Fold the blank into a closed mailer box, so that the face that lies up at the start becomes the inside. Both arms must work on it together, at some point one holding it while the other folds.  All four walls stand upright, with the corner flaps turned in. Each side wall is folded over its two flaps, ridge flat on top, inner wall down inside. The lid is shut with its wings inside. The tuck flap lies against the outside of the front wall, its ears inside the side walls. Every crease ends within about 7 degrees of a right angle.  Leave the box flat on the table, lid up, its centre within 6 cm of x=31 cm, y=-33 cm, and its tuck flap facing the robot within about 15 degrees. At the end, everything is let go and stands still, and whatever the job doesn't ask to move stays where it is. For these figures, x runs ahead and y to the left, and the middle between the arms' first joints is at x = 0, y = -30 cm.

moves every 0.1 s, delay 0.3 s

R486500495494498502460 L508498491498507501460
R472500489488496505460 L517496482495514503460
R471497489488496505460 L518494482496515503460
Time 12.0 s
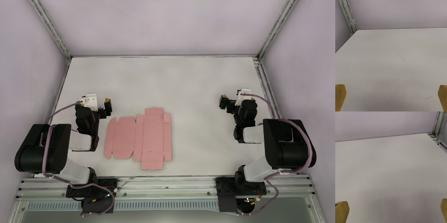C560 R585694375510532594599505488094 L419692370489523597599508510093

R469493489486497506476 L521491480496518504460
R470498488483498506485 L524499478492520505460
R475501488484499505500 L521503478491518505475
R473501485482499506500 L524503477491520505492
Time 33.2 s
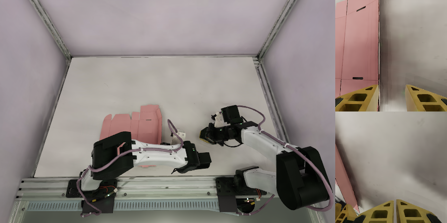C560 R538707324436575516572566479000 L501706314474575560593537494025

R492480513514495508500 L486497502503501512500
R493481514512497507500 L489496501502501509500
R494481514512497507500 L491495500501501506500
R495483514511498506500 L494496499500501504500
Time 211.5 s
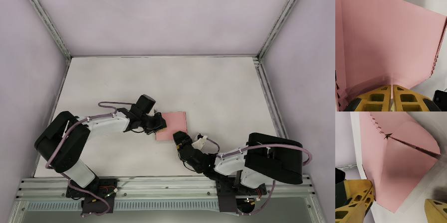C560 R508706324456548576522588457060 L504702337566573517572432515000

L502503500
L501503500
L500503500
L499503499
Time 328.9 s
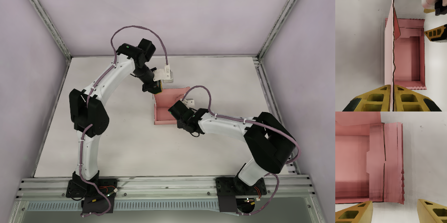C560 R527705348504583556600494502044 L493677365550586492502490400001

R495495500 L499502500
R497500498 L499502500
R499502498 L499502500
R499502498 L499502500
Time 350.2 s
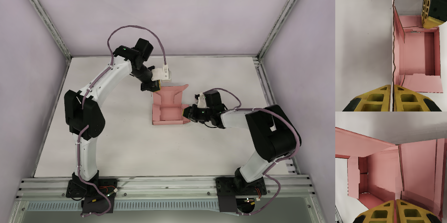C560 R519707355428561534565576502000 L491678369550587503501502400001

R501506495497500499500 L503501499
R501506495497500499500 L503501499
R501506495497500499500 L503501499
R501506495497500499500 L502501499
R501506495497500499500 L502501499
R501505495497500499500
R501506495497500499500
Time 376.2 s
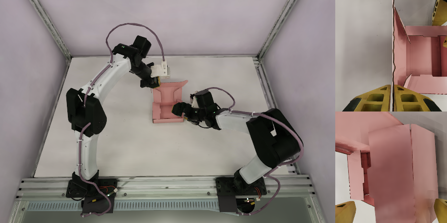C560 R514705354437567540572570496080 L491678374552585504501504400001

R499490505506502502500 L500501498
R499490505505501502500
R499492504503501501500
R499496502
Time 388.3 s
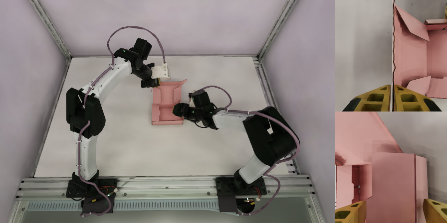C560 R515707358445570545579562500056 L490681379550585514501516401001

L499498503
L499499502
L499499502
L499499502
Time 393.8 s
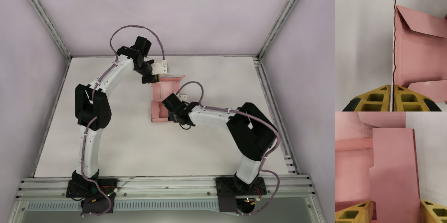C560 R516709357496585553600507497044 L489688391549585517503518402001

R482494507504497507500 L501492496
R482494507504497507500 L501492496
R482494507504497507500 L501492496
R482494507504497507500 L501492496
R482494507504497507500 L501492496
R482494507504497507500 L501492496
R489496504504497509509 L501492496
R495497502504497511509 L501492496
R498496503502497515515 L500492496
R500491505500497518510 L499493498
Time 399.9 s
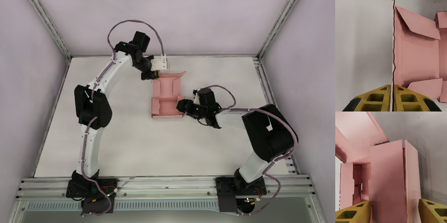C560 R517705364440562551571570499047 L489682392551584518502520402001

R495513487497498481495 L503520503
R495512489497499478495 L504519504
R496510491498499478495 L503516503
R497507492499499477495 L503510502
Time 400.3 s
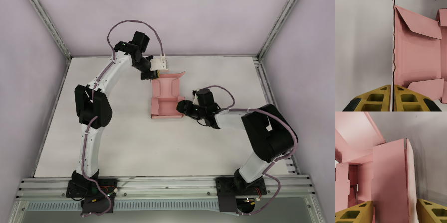C560 R517707363445566551577564499041 L489684392551585517502518402001

R497504495500498483495 L502504501
R497503496499498489500 L502502501
R497502497499498494500 L502502501
R496502497498498496500 L502502501
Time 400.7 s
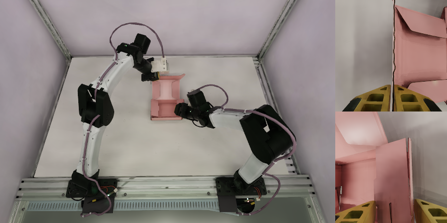C560 R518709361460576552588548498036 L489687393550585515501516401001

R495503496498497496500 L501502500
R495502496498497497500 L501501499
R495503496498497497500
R496503497498498499500
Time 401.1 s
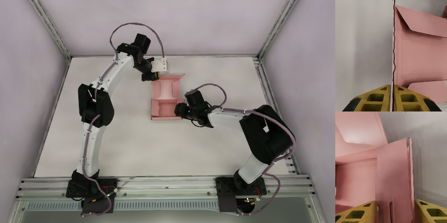C560 R518709361463576552589545497035 L489688393550585515501517401001

R496503497
R497503498 L501499498
R497504498 L501499498
R497504498 L501499498
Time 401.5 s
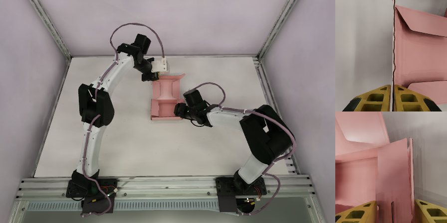C560 R518708361464578552590543498035 L489688393550585515501517401001

R497503498 L501499498
R498503498 L501499498
R499502498 L501499499
R499502498 L501499499
R499501498
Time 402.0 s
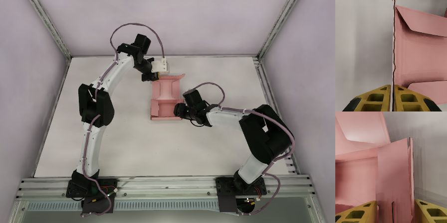C560 R518709361464578551590543498035 L489688393550585515501517401001

R499501499
R499501499
R499501498
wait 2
R499501499501500497500
R499502499501500493500
R498502499502500488500
R500502501503501483500 L501498501
R502501502504502481500 L502498501
R503501502504502480500 L502498501
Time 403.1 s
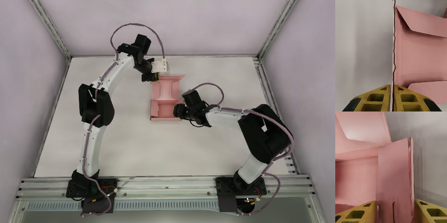C560 R517709360465579551591541499035 L489688393549586515501517401001

R504501502505502479500 L503498501
R505501502505502479500 L503497501
R506501503505502480500 L502498501
R507500503505502481500 L503497501
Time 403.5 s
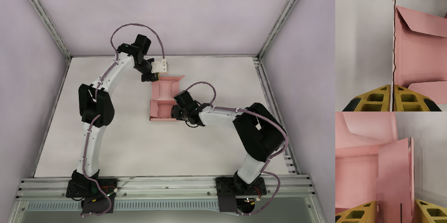C560 R516710360477582552596527500035 L488688393549586515500517401001

R508499503504502483500 L502498501
R508499503504502485500 L503498501
R509499503504502488500 L502498501
R509498503503502491500 L503498501
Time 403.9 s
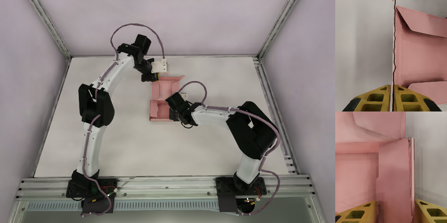C560 R515711360491583555599510501035 L488688393549586515500517401001

R509498503503502492508 L502498501
R509498503503502493508 L502498501
R508498503503502493505 L501498501
R508498502502502494500
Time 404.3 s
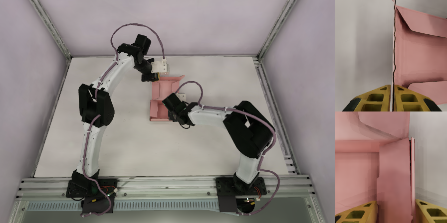C560 R515711360494583555600506502036 L489688393549586515500517401001

R506498502501502496500 L498500501
R505499501501501497500 L498500501
R504497501 L497500500
R503495501 L497501500
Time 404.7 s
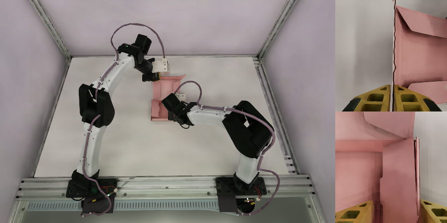C560 R516710360498582557600501501042 L490688393551585515501517401001

R502492502 L497501500
R502489503 L497501500
R502490503 L497501500
R502491503 L497501499
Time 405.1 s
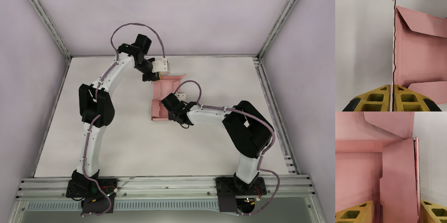C560 R517710361500582557600500501042 L490687393551585515501517401001

R501492504 L497501499
R501492504 L497501499
R501492504 L497501499
R501492504 L497501499
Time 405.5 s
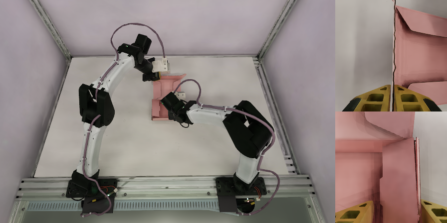C560 R517709360501583556600499501042 L490687393551585515501517401001

R501492504 L497501499
R501493504 L497501499
R501493503 L497501499
R501493503 L497501499
R501493503 L497501499
R501494503 L497501499
R501494503 L497501499
R501497502 L498501499
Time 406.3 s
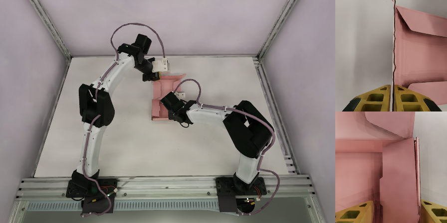C560 R517709360501583556600498501042 L490687393551585515501517402001

L498500498
L498500498
L498500498
L498501498
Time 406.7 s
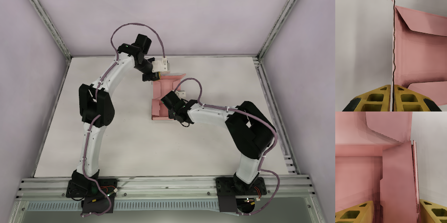C560 R517707361500582557600499501042 L490688393550585516501517402001

L499500498
L499500499
hold
R501502500
R502503498
R502503498
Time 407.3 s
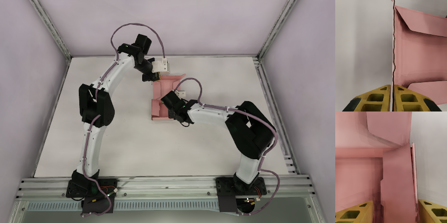C560 R516707361499582558600500501042 L490688393550585515501516401001

R502503498
R502503499
R502502499
R502503501500501499500
R502505504501501499500
R503506507501500500495
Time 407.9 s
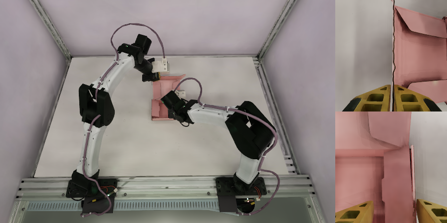C560 R516707361499582558600500501042 L490688393550585515501516401001

R505507509501500499495
R504507508501500499495
R504509505500500499495
R506511502499500498495
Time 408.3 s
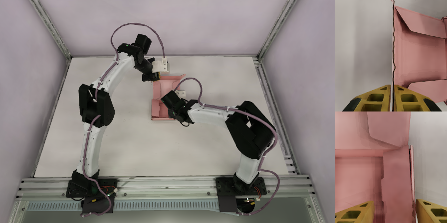C560 R517706363499581558600501501038 L490687393550585515501517401001

R506512501499500498495
R507512500498500498495
R507513499498499498495
R507514498498499499495
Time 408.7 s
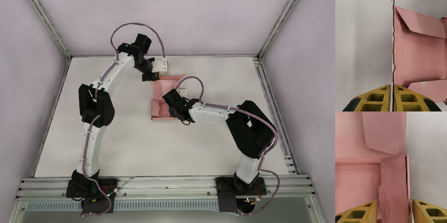C560 R517706364499580559600501500033 L490687393550585515501517401001

R508514497498499498495
R508515496498499499495
R508515495498499498495
R507515495497499498495
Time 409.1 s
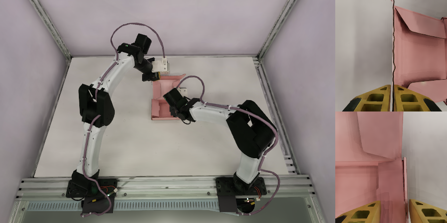C560 R518706365499580560600501500026 L490687393550585515501517401001

R506513494497499498495
R506513494497500498495
R505513494497499498495
R504513493497499498495
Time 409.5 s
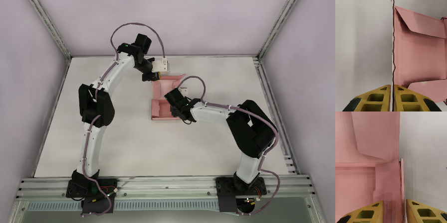C560 R519706366499580560600502500020 L490687393550585515501517401001

R504512493497499499495
R504511494497499499495
R503508496498500499495
R501505497
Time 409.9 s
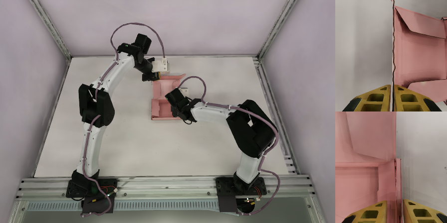C560 R520708365499580560600501500013 L490687393550585515501517401001

R501505497
R501505498
R501505498
R501505498
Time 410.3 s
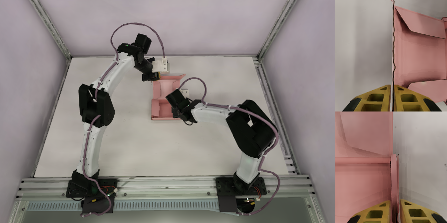C560 R520708365499580559600501501007 L490687393550585515501517401001

R501504498
R501504498
R501504498
R501504498 L500501500500499500524
R501504498 L500501500500499500524
R501504498 L499502499500500500517
R501504498 L499503498
R501504498 L499502497
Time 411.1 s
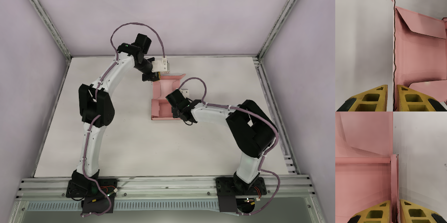C560 R520708365499580559600501501007 L490687394550585516502518402023

R501504498 L499499498
R501504498 L494492496
R501504498 L490484494
R501502498 L486477492
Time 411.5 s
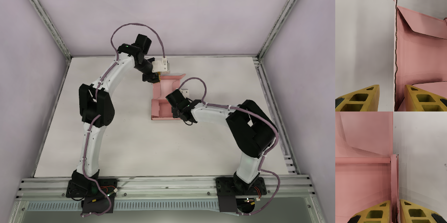C560 R520708365499580559600501501007 L490688393550585516502517402024

R501500498 L484469489
R502500495 L484464487501493498500
R504500491 L484458487502485497500
R506500485 L487462484503478496500
R507500480 L491470488505473496500
R509500475498500498500 L492483491505471496500
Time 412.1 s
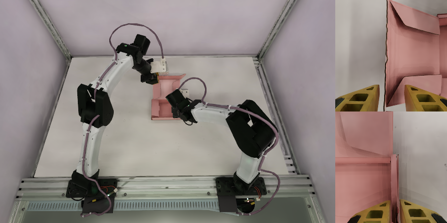C560 R520708365499580559600501501007 L487686390549586513504513401024

R510500472497500498500 L496489493505470496500
R511500473497501497500 L499489495506470496500
R511500474497501497500 L498487497507469496500
R511500477497501497500 L497485498507468496500
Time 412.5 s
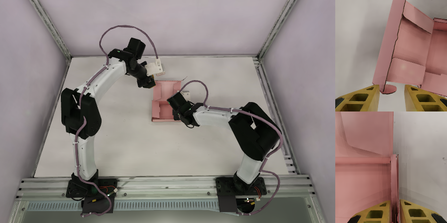C560 R521708361497580561600502502007 L485683380547585523529509405024

R512500479497501497500 L496485498508468496500
R511500484497502497500 L495486497507467496500
R509501487497502497500 L493487496507467496500
R508501490497502496500 L493487496507467496500
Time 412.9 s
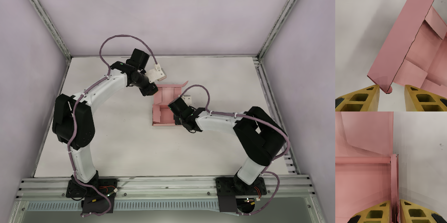C560 R522708356496580560600503502007 L486685375541585532551508414024

R508501490497501496500 L493488496508467496500
R508501490498501496500 L493489496508466496500
R508501490498501496500 L493490497508466496500
R508501491498501496500 L493492498507466496516
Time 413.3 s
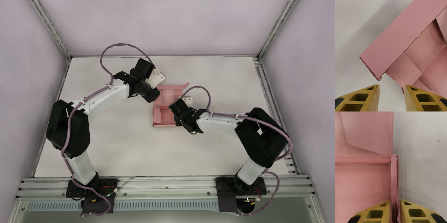C560 R523709355496580560600504502007 L487687370533585541572506431024

R507500494498501497500 L492494499507466496516
R507500496498501497500 L493497501507466496524
R506500498 L493500502507466497516
R505500499 L494503504507468498523
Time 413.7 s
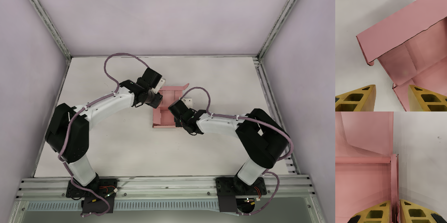C560 R523708354497580560600503501007 L489691365521585549590504456039

R503500500 L493508505505470499515
R502500501 L493512505503474501508
R502500501 L492506506503481502500
R502500501 L493501507504486503513
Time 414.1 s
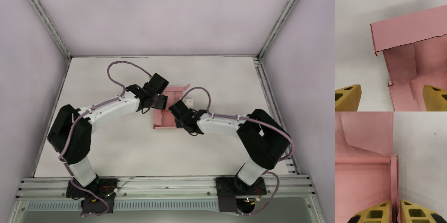C560 R524708353498581559600502501007 L490691364512583555598500478065

R502500501 L495497508505489503513
R502500501 L497498507505490504507
L498501506505491504500
L497500506505492504500
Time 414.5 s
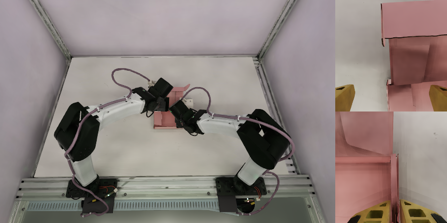C560 R524708353498581559600502501007 L490696364505584555600498494078

L496497508505493504500
L495495509505495504500
L495494508504496505500
L495493508504497505500
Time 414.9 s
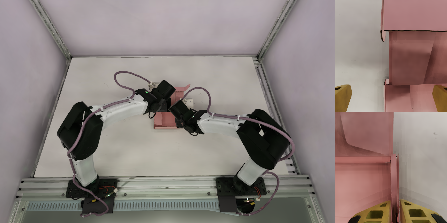C560 R524708353498581559600501501007 L491698364502583555600497500081

L495494508505497505500
L495495507504497505500
L496496504503498504500
L497497502501499503500
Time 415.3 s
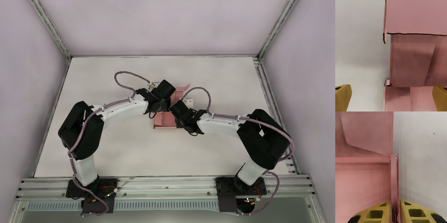C560 R524708353498581559600501501007 L491698365501583556600498502081

L498499500
hold
hold
hold
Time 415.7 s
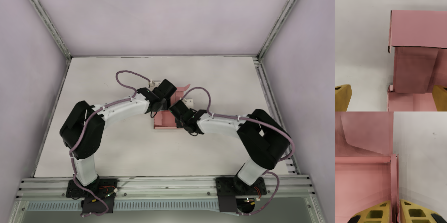C560 R524708353499581559600501501007 L490697366497581558600501504081

hold
hold
hold
L503501502
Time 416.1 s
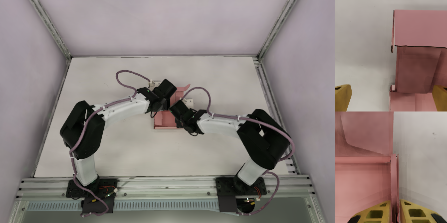C560 R524708353499581559600501501007 L489697366496581558600502504081

L504502503
L505504504
L505505504
L504503503
L503501502
L502499502
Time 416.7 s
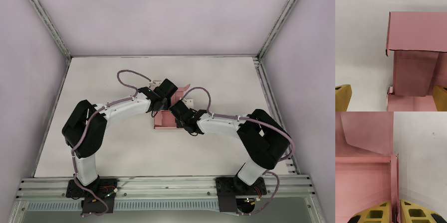C560 R524708353499581559600501501007 L490698367496581558600502504081

L502499501
L502499501
L502499501
L502499501
L502499501
L502499501
L502499501
L502499501
L502500501
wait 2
L501503502
L501506504
L500509506
L499511507
